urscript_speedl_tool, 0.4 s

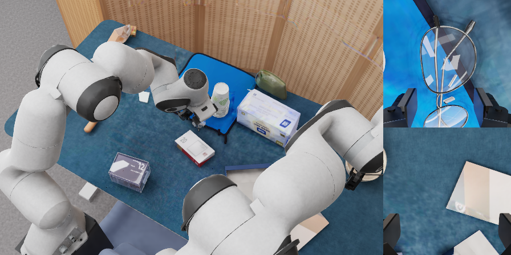R 454 1031 453, 2 100 -1, -55 0 -84, 85. L 10 1285 817, -1 97 25, -82 14 -56, 50. Camera 1319, 0 86 50, 100 0 0

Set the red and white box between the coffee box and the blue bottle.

speedl(in_tool([0.000, 0.000, 0.000, 0.00, 0.00, 0.00]), a=5) # right
rq_move(0) # right
speedl(in_tool([-0.009, -0.007, -0.129, -0.11, 0.13, -0.10]), a=5) # left
rq_move(105) # left
